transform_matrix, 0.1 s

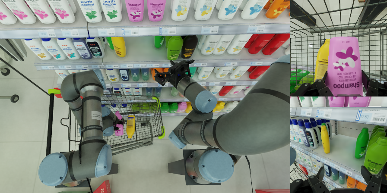R 453 -132 182, 78 45 -43, 50 -87 0, 88. L 334 185 -549, -9 -17 -98, -11 98 -16, 76. Camera -4 -48 948, 37 1 -93, -2 -100 -1
right matrix: 0.373 0.501 0.781 0.453 0.216 -0.866 0.452 -0.132 0.902 0.000 -0.431 0.182; gripper: 0.088
left matrix: -0.990 -0.106 -0.094 0.334 -0.089 0.981 -0.173 0.185 0.110 -0.163 -0.980 -0.549; gripper: 0.076

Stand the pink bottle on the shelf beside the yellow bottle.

right matrix: 0.373 0.500 0.782 0.454 0.215 -0.866 0.452 -0.131 0.903 0.000 -0.430 0.182
left matrix: -0.996 -0.088 -0.033 0.349 -0.081 0.984 -0.161 0.180 0.047 -0.158 -0.986 -0.441; gripper: 0.036
